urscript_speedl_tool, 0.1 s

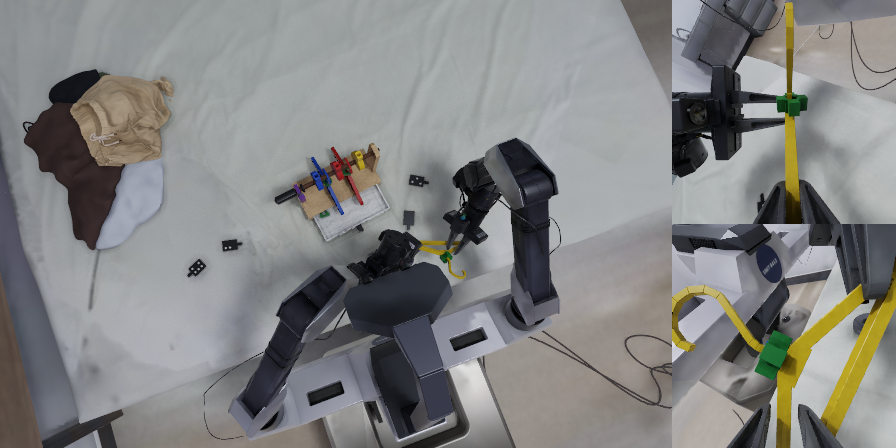R 309 1190 116, -30 66 -69, -66 38 65, 20. L 209 1157 114, 64 67 37, -30 67 -68, 9. Camera 1302, 0 99 15, 100 0 0

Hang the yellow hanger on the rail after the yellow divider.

speedl(in_tool([0.003, -0.005, -0.103, 0.00, 0.00, 0.00]), a=5) # right
rq_move(197) # right
speedl(in_tool([0.000, 0.000, 0.000, 0.00, 0.00, 0.00]), a=5) # left
rq_move(255) # left
